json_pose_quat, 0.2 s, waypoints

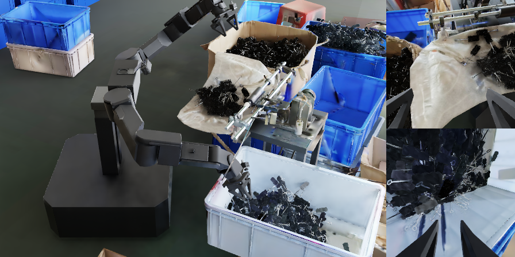R 630 -555 -96, 52 -29 -81, 70 -40 59, 30. L 609 254 255, 52 -42 -74, -64 -77 -1, 99. Base. Camera 418 -1826 1095, 0 83 -56, 100 0 0
{"right": {"position": [0.630, -0.555, -0.096], "rotation": [0.269, 0.823, 0.475, 0.158], "gripper": 0.030}, "left": {"position": [0.609, 0.254, 0.255], "rotation": [0.117, 0.878, -0.317, 0.338], "gripper": 0.099}, "base": [0.000, 0.000, 0.000]}

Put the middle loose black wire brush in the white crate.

{"right": {"position": [0.601, -0.538, -0.064], "gripper": 0.031}, "base": [0.000, 0.000, -0.001]}
